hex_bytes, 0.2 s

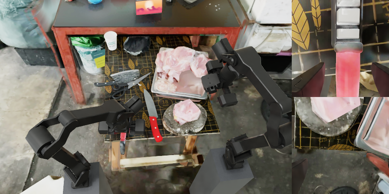R 275 727 575, -9 97 23, -22 -24 94, 85. L -97 890 479, 0 97 24, 100 1 -2, 48. Camera 941, 0 80 60, 100 0 0

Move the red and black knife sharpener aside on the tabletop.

8008008008008008000337FB80981880080E801880
